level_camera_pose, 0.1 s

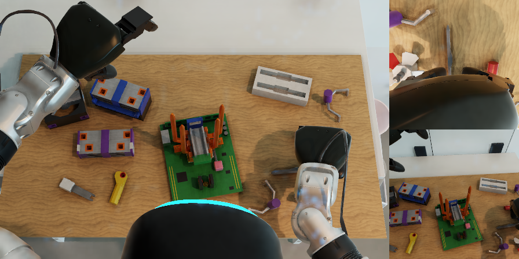R 195 829 279, -1 100 1, -6 -1 100, 20, tips -30 71 134, -28 98 126, -56 40 57. L -96 634 390, 43 82 38, 65 -57 51, 79, tips 11 38 133, 9 130 136, 43 42 57. Camera 859, -1 92 38, 100 1 0
R549707320499600501494499600020t500500500i500500500m500500500 L476658348543582538565443551079t500500500i500500500m500500500

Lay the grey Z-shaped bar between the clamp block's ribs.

R548708319500600500493500600017i500501500 L476659348543582538565443551083i500499500
